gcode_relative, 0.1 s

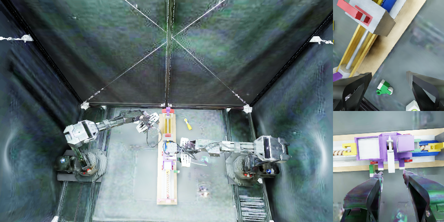R 34 -63 175, -4 43 -90, 100 0 -5, 29. L 235 88 100, 3 -30 -95, -56 78 -26, 59. Camera -208 17 1216, 45 -1 -89, 2 -100 2

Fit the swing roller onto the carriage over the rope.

T1 G91 G1 X0.0 Y0.0 Z0.0 A0.0 B0.0 C0.0 S30.0
T2 G91 G1 X9.9 Y3.3 Z-5.0 A2.2 B0.3 C-3.4 S60.2
